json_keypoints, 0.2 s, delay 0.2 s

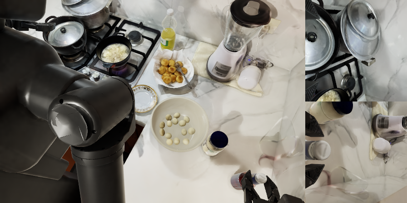R 120 -661 167, 81 7 -59, 9 -100 0, 51. L 373 342 252, 79 -19 -58, -25 -97 -2, 103. Camera -80 -374 870, 40 19 -90, 42 -91 -1
{"right": {"points": [23.0, -669.3, 237.6, 116.4, -625.3, 167.0, 122.8, -695.7, 167.0]}, "left": {"points": [278.4, 365.0, 321.7, 357.8, 282.4, 250.5, 388.5, 401.4, 252.9]}}

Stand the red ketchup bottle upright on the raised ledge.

{"right": {"points": [25.6, -669.6, 237.9, 121.7, -650.8, 167.9, 123.5, -670.7, 167.8]}}
